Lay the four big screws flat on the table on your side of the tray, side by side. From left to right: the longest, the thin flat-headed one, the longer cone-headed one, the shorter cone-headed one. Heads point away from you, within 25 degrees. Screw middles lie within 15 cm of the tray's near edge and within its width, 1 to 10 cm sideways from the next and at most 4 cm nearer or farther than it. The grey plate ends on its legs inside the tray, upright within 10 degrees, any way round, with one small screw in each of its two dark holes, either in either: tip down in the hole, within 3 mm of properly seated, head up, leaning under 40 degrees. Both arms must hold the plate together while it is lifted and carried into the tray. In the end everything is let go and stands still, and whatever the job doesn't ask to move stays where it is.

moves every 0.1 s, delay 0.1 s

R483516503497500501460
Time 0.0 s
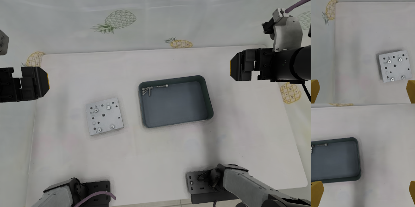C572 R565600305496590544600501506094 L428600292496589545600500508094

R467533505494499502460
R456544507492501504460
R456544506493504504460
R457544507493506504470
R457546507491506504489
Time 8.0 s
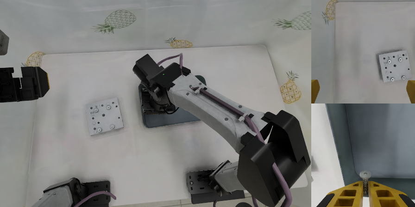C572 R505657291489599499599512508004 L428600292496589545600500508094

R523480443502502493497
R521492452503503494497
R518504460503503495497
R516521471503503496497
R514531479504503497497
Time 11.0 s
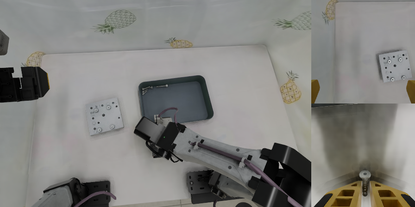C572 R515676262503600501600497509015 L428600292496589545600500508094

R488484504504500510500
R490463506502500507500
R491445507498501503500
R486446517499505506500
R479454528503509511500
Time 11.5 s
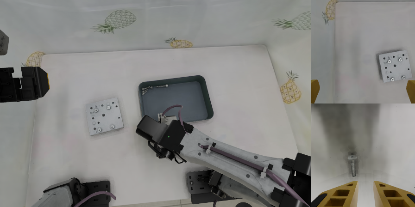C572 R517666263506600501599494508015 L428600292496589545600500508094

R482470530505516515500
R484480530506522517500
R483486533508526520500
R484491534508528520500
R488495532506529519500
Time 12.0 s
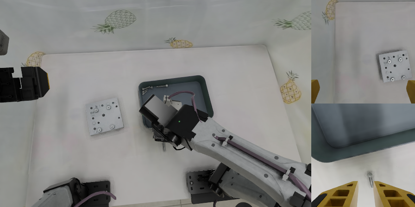C572 R513659275492599512599510486015 L428600292496589545600500508094

R489496531506529519500
R489494532506530519500
R490493532506530519500
R491493533507530519500
R491493533507530519500
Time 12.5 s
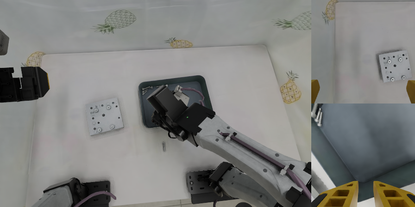C572 R510660290479592532580535452015 L428600292496589545600500508094

R492495534506530519500
R493496535505530519500
R494499534505530518500
R495500534505530518500
R495500534505530518500
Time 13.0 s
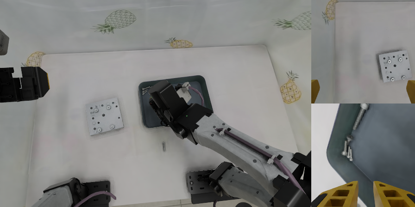C572 R507660303475582551552556436015 L428600292496589545600500508094

R496501535505530518500
R497510533504527515500
R497518530502524512500
R498521523498516507500
R497517518497510504500
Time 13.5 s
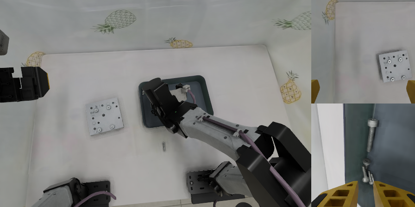C572 R507668314485576563519565426015 L428600292496589545600500508094

R493502517499505505500
R489491517502502506500
R488487516503501507500
R489488514503501506500
R489489513502500506500
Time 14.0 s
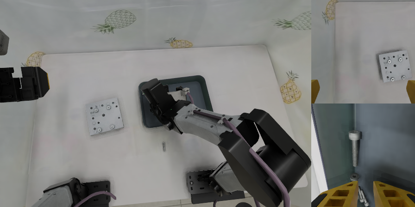C572 R508671315489578562517563424015 L428600292496589545600500508094

R489489513502500506500
R490491510501500505500
R493496504500499504500
R495499500
R498501499
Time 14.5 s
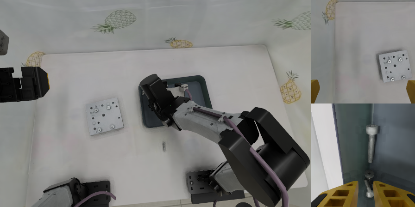C572 R505668319486576564513566426015 L428600292496589545600500508094

hold
hold
hold
hold
hold
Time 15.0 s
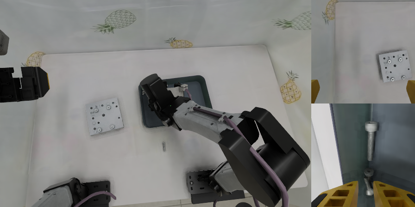C572 R505669319485576563513565425015 L428600292496589545600500508094

R499505503499501499500
R498509505
R497508506499501498500
R498505506499501499500
R498503507499501499500
R499504505
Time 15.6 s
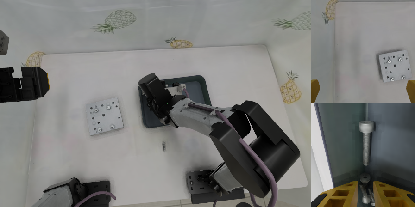C572 R504672320486577562513563424015 L428600292496589545600500508094

R500506504499501498500
R500507503
R500505504499501498500
R500503503
R501503502
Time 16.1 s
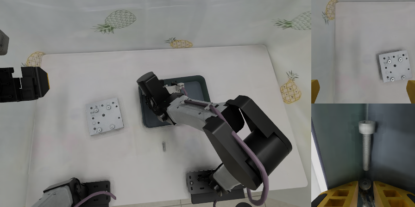C572 R503674322487578561514562423015 L428600292496589545600500508094

R502503500
R503502500
R503503500
R503503500
R503502500
R503502499
R503502499
R502502499
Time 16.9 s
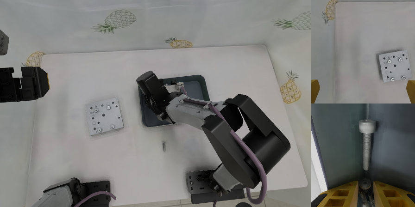C572 R503674322487578561514562423015 L428600292496589545600500508094

R502502499
R502502499
R502502499
R502503499499501499485
R502504500499501499485
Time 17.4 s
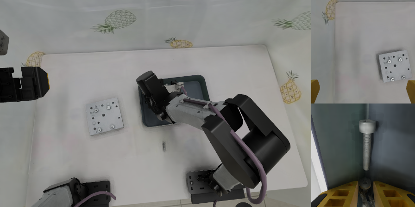C572 R503674322488578561514562423011 L428600292496589545600500508094

R501504500499500500490
R501505500499500499490
R501505499499500499490
R501505499
R501505498
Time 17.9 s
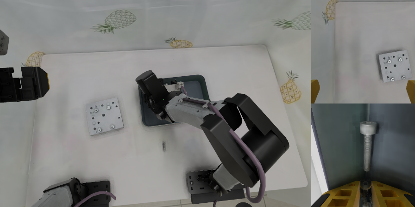C572 R503674323489578562513563423011 L428600292496589545600500508094

R501505498
R501505498
R501505498
R501505498
R501505498
R501505498
R501505498
R501505498
R501505498
R501505498
R506503497
R511501496499501500490
R514494492499501501490
R517487489500501502490
R514470485504500504490
R507454483508498507490
R502446482510493508490
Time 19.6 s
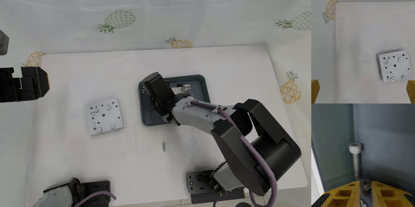C572 R510672319492579561512561422011 L428600292496589545600500508094

R500447481509488507490
R501464474502479500490
R502476471496472495490
R502482470494468493490
R500482471494465493490
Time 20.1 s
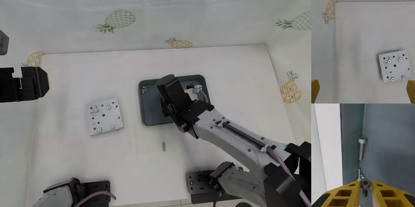C572 R516660308484582555528557423011 L428600292496589545600500508094

R497480472495463494490
R495477474496462495490
R493473478497462496490
R493472479498462497490
R494474479498462497490
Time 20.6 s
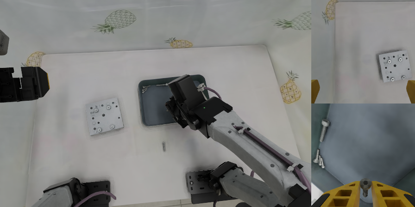C572 R522660295481593531561536430011 L428600292496589545600500508094

R496475479498463497490
R496475479498463497490
R497475480498463497490
R498477482498464498490
R498480482498464498490
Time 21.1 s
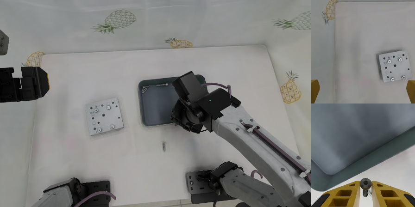C572 R527656282488599506591514460011 L428600292496589545600500508094

R498488483497465497490
R498495482496465497490
R497511483496467498490
R498522483497469499490
R501534482497473498490
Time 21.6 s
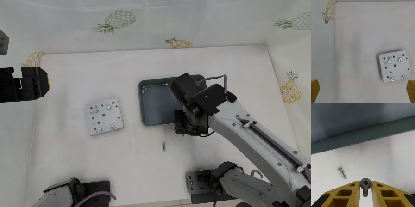C572 R530658274497600490600502495011 L428600292496589545600500508094

R501540484497476498490
R499533491499483500490
R498525495500489501490
R496515498502493503490
R495511499502495503490
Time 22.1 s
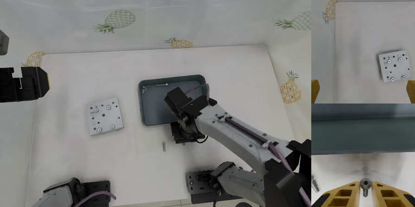C572 R532672270503599486599498512011 L428600292496589545600500508094

R494505499502496503490
R494502499502496503490
R493499500503496504490
R493499500503496504490
R493499500503497504490
R493499500503497504490
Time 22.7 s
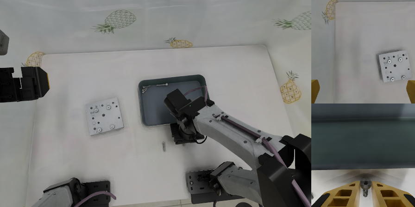C572 R532674270504599486599498513011 L428600292496589545600500508094

R494499500502497504490
R495499500501498503490
R495499500501498503490
R496499500
R497499499
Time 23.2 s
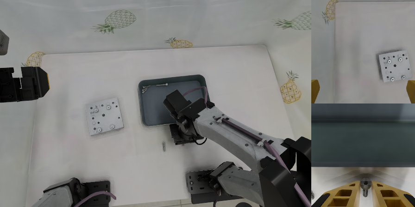C572 R531674270503599488599499516011 L428600292496589545600500508094

R498499499
R498499499
R498499499
hold
hold
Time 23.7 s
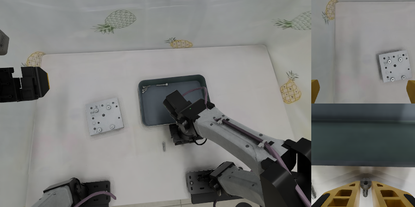C572 R530674270501599488599501517011 L428600292496589545600500508094

hold
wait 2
R501499501501501500514
R500498502501501500513
R498492505504501502510
R496486508508500505500
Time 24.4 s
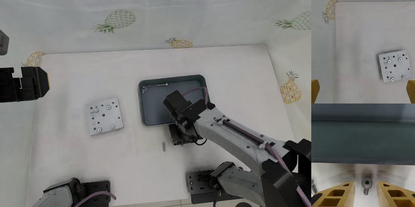C572 R530674270501599489599501517023 L428600292496589545600500508094

R498468508505500502500
R501455506499501498500
R496457520500501498540
R489464536506501500540
R486483548510501501520
